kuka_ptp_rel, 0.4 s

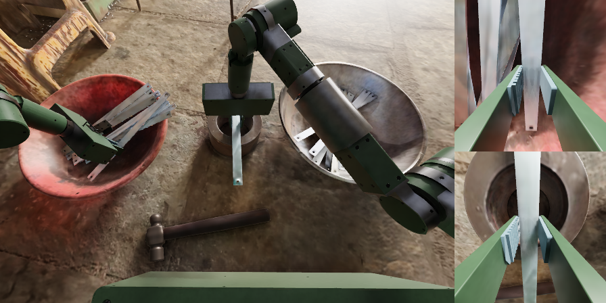R joints 155 -116 -115 -37 8 98 35, 545 50 97, 13 0 -99, 1 -100 1, 23. L joints -113 -48 135 -114 -45 85 -9, 475 390 70, 18 -15 -97, -64 -77 0, 21. Camera 226 71 579, 43 1 -90, 1 -100 0

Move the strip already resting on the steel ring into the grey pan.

R: PTP_REL {A1 -0.62, A2 6.88, A3 0.64, A4 -12.65, A5 2.87, A6 9.91, A7 -3.27}
R: GRIP(0.0)
L: PTP_REL {A1 -8.21, A2 -9.26, A3 4.09, A4 0.10, A5 0.98, A6 10.52, A7 -11.64}
L: GRIP(0.0)
